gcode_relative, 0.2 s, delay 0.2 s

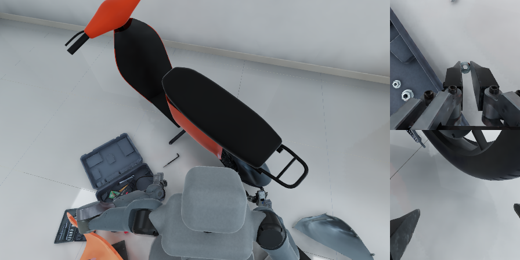R 306 -343 96, 79 19 -59, 24 -97 1, 101. L 333 295 81, 51 3 -86, 7 -100 1, 11. Camera -94 38 1515, 52 3 -86, 6 -100 0

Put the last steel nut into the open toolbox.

T2 G91 G1 X-18.8 Y22.7 Z-1.1 A0.0 B0.0 C0.0 S0.0
